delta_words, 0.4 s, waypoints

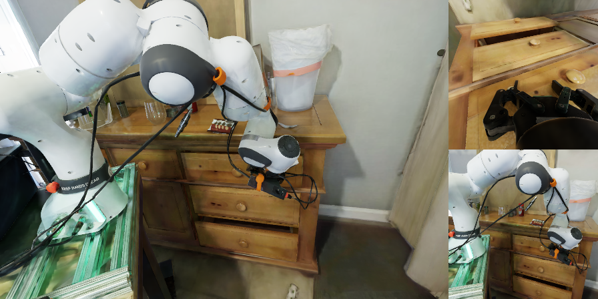R 96 567 765, -16 75 64, -89 -40 24, 87. Camera 354, -5 47 88, 99 11 0

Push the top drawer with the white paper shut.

R right 10 up 1 away 19 tipaway 3 cw 2 tipleft 1 open 1
